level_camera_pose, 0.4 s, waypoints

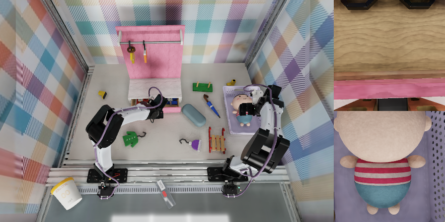R 450 815 465, 13 90 42, 99 -12 -5, 92. L -76 918 513, 0 87 50, 100 -1 2, 18. Camera 954, 0 87 50, 100 1 0
R612704366513590542599488495092 L481730378500587550600499502018

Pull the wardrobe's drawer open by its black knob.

R612704366513590542599488495093 L481730367501587549600498502000
